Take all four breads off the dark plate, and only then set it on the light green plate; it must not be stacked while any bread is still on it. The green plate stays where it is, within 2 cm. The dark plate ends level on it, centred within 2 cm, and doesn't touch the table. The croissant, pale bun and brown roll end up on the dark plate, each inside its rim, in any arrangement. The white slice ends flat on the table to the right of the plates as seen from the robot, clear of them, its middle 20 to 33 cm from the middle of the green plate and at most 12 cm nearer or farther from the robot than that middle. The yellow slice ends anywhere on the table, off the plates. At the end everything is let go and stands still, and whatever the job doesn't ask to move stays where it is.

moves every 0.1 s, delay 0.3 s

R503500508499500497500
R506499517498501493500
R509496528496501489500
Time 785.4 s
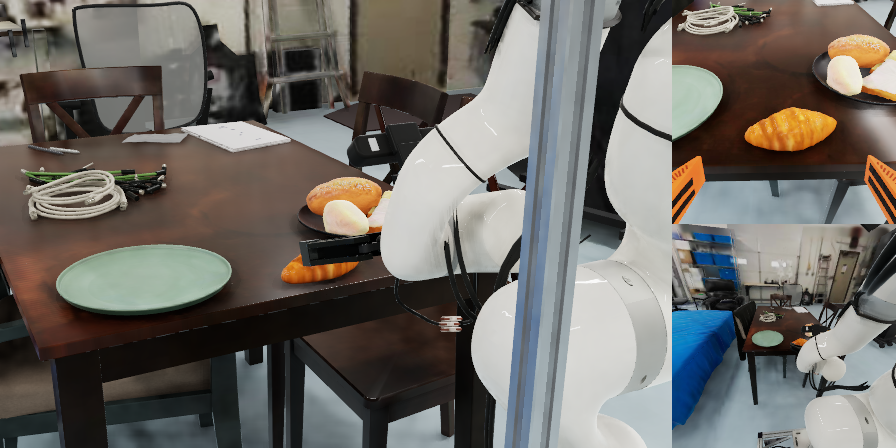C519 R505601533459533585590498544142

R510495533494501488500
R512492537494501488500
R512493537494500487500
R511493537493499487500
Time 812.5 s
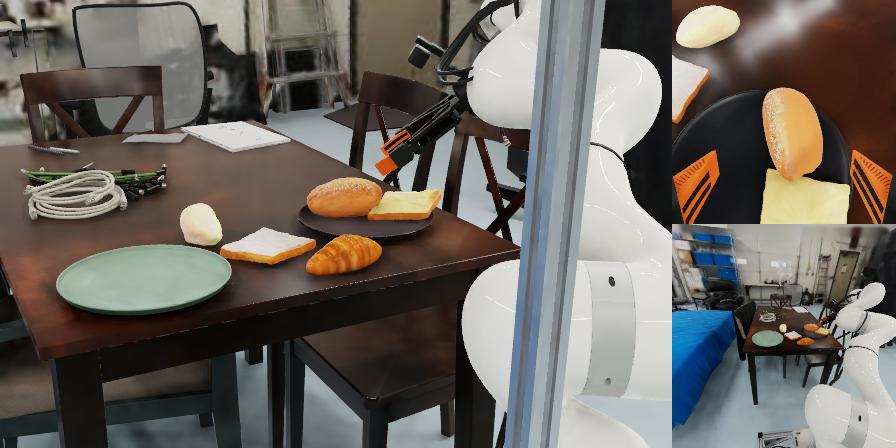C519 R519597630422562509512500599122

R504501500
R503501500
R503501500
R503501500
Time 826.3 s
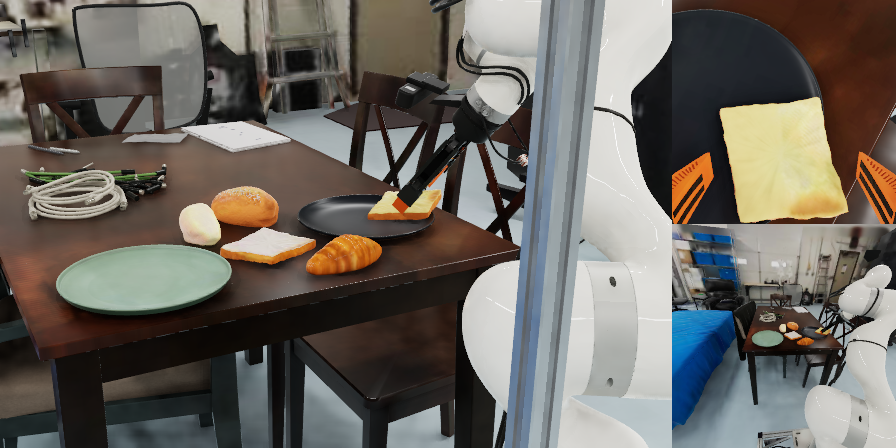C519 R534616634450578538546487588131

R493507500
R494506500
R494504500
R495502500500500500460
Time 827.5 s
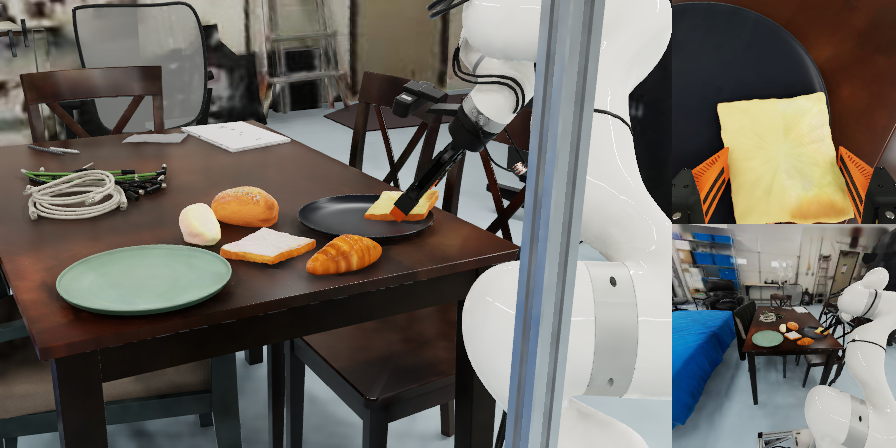C519 R532620634450578537546487588101

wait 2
R499491500
R499483500
R494478504500501501490
R489479506
R478487510500502502490
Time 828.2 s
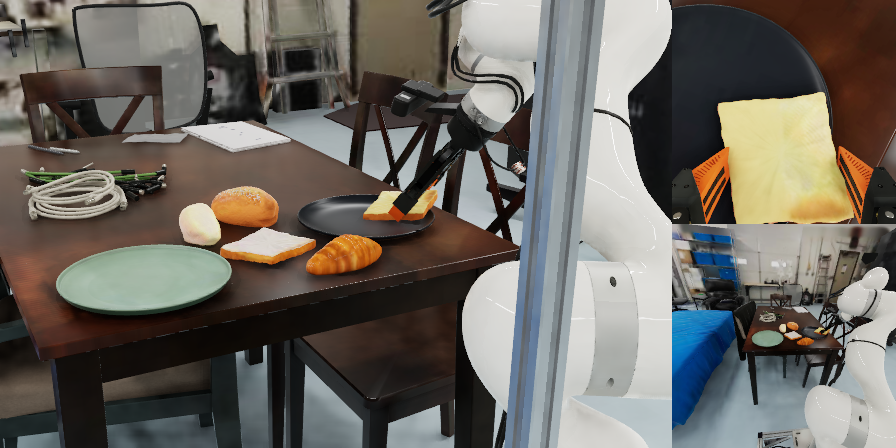C519 R532618634450579537546488588100

R470492514500504503490
R467496515499504502490
R468497515499503502490
R467497516500503502490
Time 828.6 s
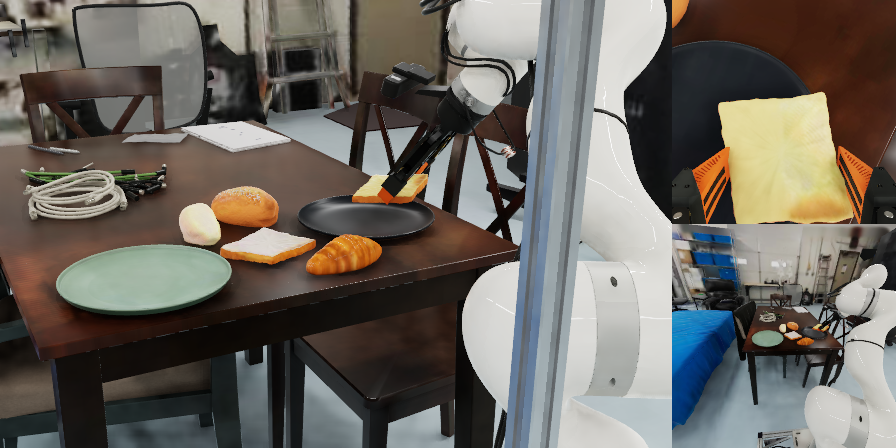C519 R523612638449577538550490586100

R468499515499504503490
R468499515499504503490
R469500516500504502490
R468499515500504502490
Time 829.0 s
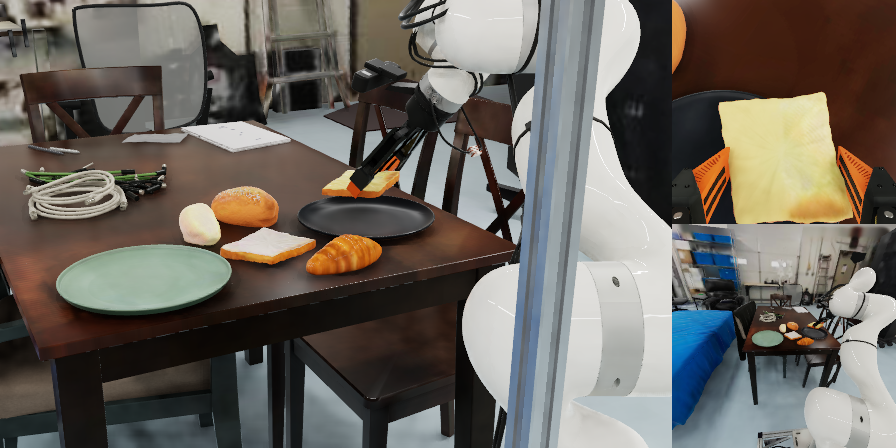C519 R510611643449576539555494584100

R467499515499504502490
R468499516499504502490
R467498516500503503490
R468502517500503503490
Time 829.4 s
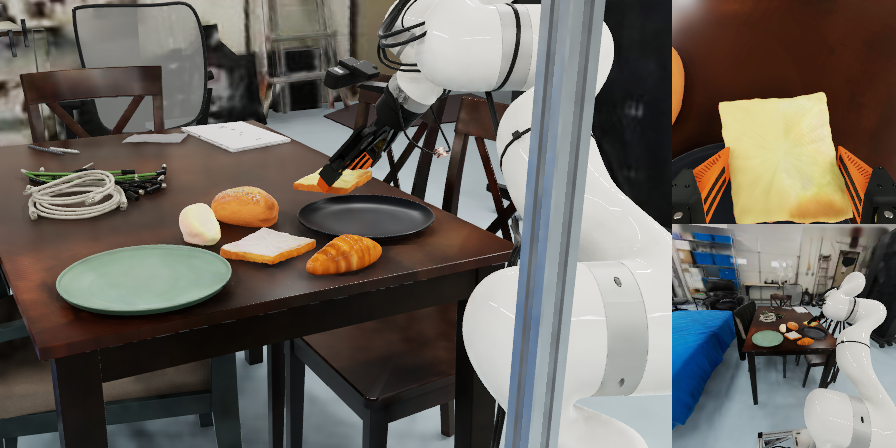C519 R497611649449575541560497580100

R470506516500504502490
R474507513500503501490
R483503509
R490506507500501501490
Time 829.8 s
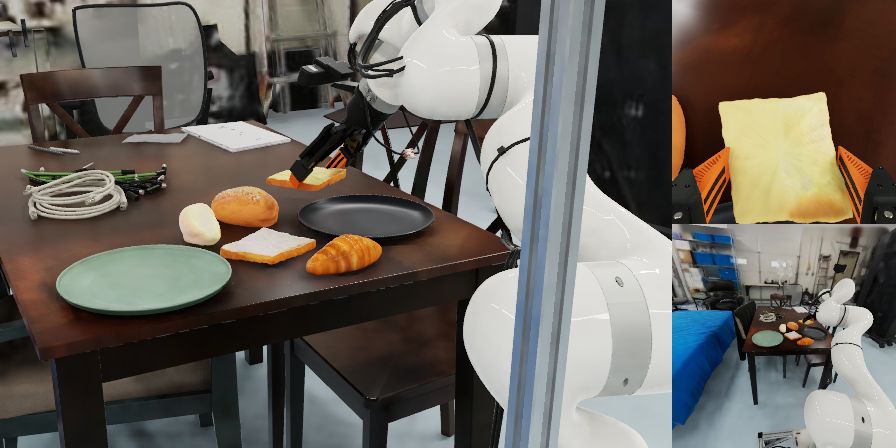C519 R483613655448574543564500577100

R493510505
R494512503
R495509504
R497504503
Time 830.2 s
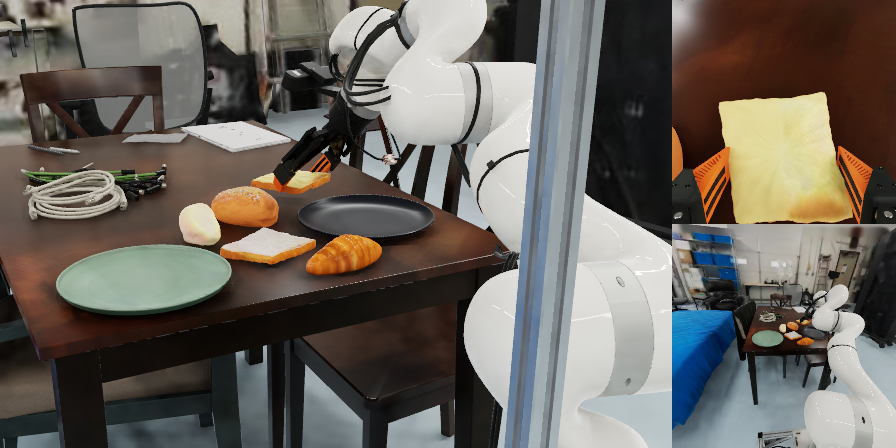C519 R478616658448574544566501576100

R499505501
R500504501
R500506501
R500506501
